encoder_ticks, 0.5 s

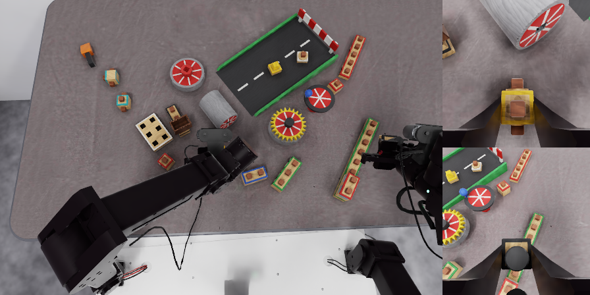R joints -8 46 47 -47 -1 0, 245 -334 190, 68 -8 -73, -13 -99 -1, 31. L joints -54 107 63 -25 -25 -47, 292 27 22, 52 -3 -85, -3 -100 1, 31. Camera 76 32 765, 30 -1 -95, -5 -100 0
1959,2567,2584,1512,2035,2047,31,1436,3261,2764,1768,1761,1517,31

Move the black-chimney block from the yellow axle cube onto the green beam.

1958,2568,2584,1513,2035,2047,0,1434,3258,2766,1763,1760,1516,44
